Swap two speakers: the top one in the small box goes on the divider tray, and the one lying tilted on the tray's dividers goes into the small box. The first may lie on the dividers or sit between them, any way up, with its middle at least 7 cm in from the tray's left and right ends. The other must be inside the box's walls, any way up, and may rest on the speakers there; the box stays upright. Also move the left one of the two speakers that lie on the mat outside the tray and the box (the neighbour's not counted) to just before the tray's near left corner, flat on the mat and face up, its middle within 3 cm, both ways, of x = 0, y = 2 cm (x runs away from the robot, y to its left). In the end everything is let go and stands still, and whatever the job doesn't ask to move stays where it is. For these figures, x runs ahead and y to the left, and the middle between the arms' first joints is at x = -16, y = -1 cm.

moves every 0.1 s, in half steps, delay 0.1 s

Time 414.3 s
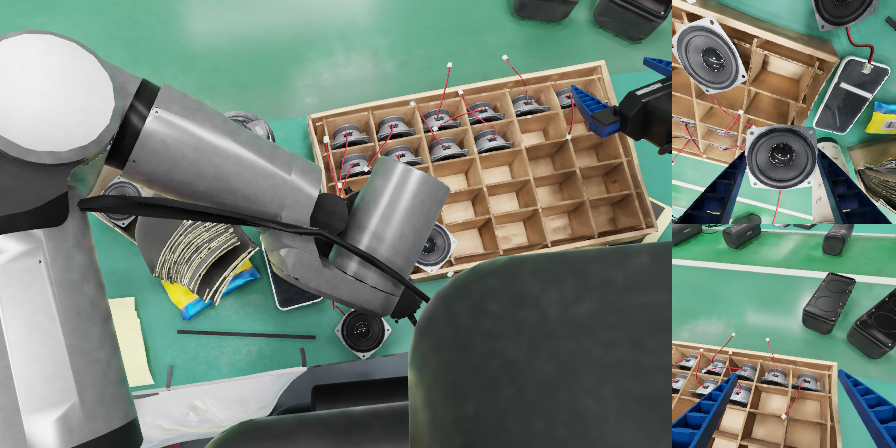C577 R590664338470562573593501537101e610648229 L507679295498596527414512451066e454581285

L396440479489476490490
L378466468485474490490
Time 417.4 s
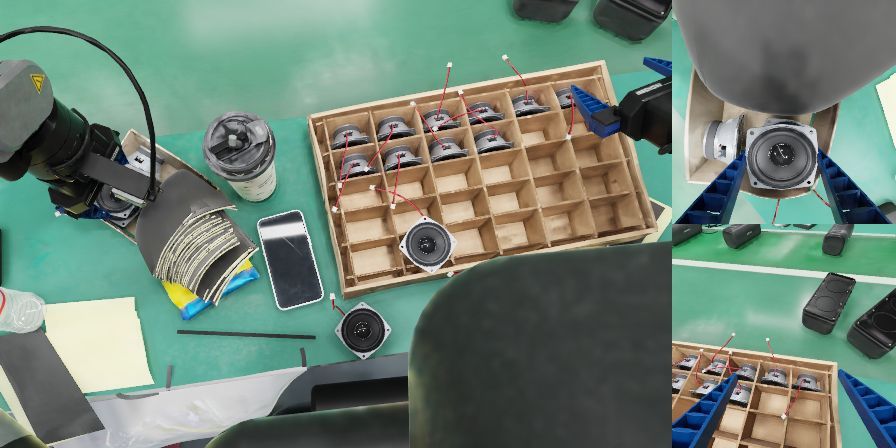C577 R590664338470562573593501537101e610648229 L422701310513599492464497407066e415595262

hold
hold
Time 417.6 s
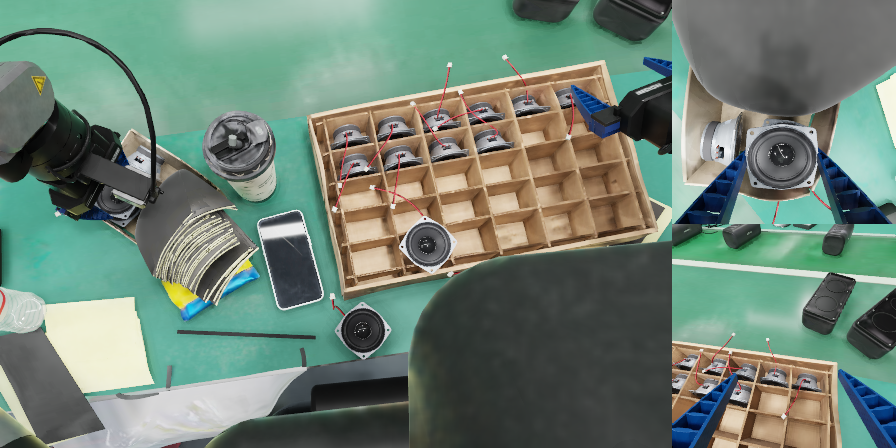C577 R590664338470562573593501537101e610648229 L422702310513599492464497407066e415595262

L500500500500500500514
L500500500500500500509
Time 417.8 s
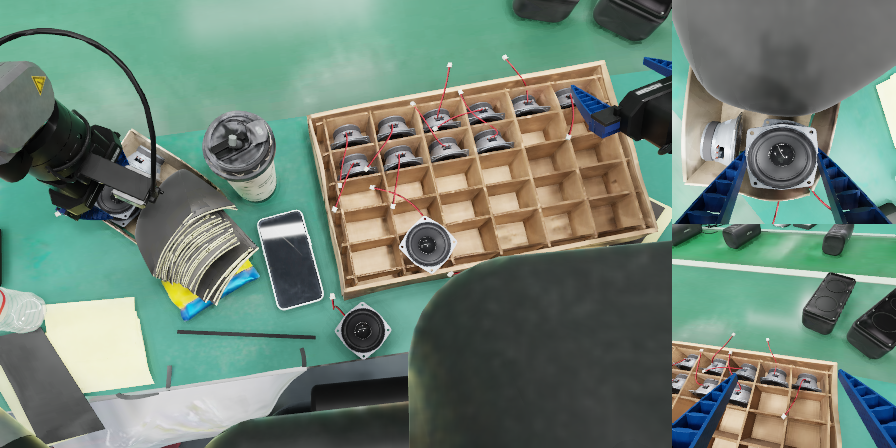C577 R590664338470562573593501537101e610648229 L422702310513599492464497407067e415595262

L500500500500500500505
hold
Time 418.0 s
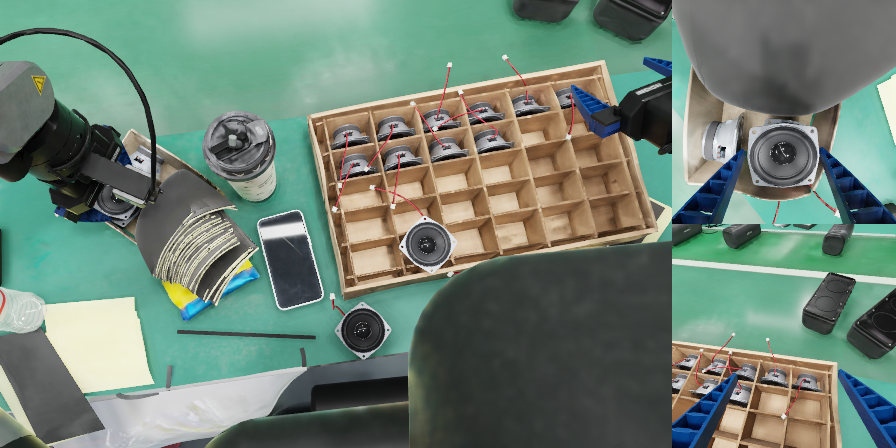C577 R590664338470562573593501537101e610648229 L422701310513599493464498407074e415595262

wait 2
L496486499
L494470501
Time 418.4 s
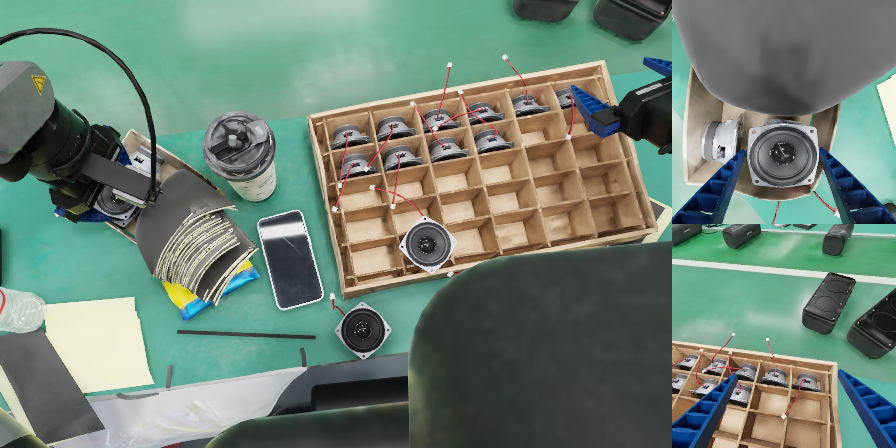C577 R590664338470562573593501537101e610648229 L422701310513599492464497407074e415594261

L491438509
L492414515
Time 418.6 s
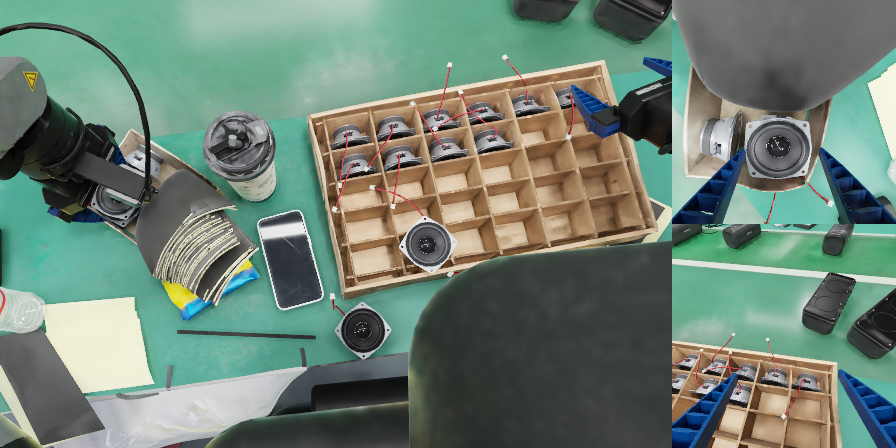C577 R590664338470562573593501537101e610648229 L420697309513599491464496407074e414592261

L491396519
L491392517
